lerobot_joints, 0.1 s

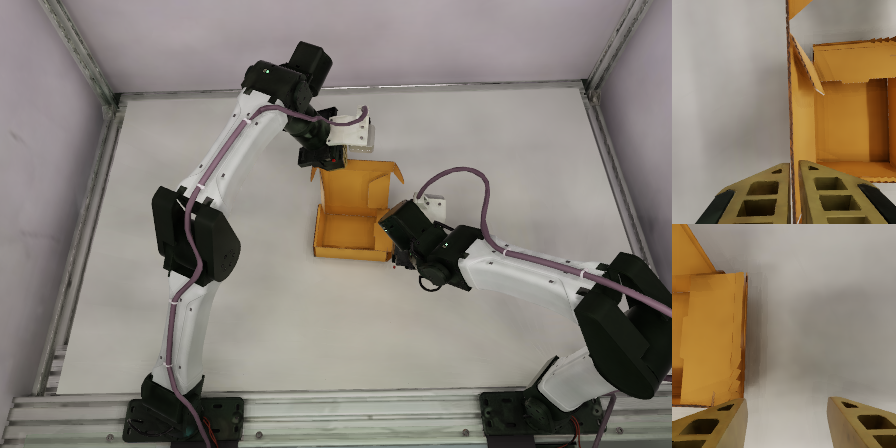R joints 45 88 50 -25 23 44, 290 -112 77, 57 0 -82, -9 -99 -7, 40. L joints -26 131 136 -79 23 68, 416 25 179, 6 -46 -88, -99 10 -12, 1. Camera -141 21 943, 49 2 -87, -1 -100 -3
{"right_j1.pos": 44.8, "right_j2.pos": 87.9, "right_j3.pos": 50.0, "right_j4.pos": -25.4, "right_j5.pos": 23.4, "right_j6.pos": 44.4, "right_grip.pos": 43, "left_j1.pos": -26.2, "left_j2.pos": 130.9, "left_j3.pos": 136.1, "left_j4.pos": -78.5, "left_j5.pos": 22.6, "left_j6.pos": 67.6, "left_grip.pos": 1}

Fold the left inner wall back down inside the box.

{"right_j1.pos": 45.3, "right_j2.pos": 87.4, "right_j3.pos": 50.6, "right_j4.pos": -26.1, "right_j5.pos": 27.5, "right_j6.pos": 45.0, "right_grip.pos": 43, "left_j1.pos": -26.2, "left_j2.pos": 131.0, "left_j3.pos": 135.9, "left_j4.pos": -79.4, "left_j5.pos": 22.5, "left_j6.pos": 67.8, "left_grip.pos": 0}
